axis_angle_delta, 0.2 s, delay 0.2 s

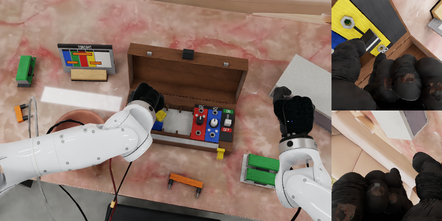R 467 -288 186, 54 3 -84, -84 -4 -55, 35, tips 8 -121 200, 6 -171 199, 8 -122 129, 21 -120 123, 31 -118 111. L 438 86 78, 1 0 -100, 100 -1 1, 31, tips -9 121 189, -10 168 192, -1 122 126, 9 123 120, 18 125 101. Camera 85 -24 957, 38 6 -93, 15 -99 0

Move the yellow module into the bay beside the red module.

right position: 0.0 0.0 0.0; rotation: -0.72 0.33 0.61 0.1; gripper: 3.8; thumb: 0.0 0.0 0.0; index: 0.0 0.0 0.0; ring: 0.0 0.0 0.0
left position: -0.2 0.0 -1.3; rotation: 0.07 1.00 0.02 0.4; gripper: 1.9; thumb: 0.3 0.3 -0.1; index: 0.2 -0.4 -0.2
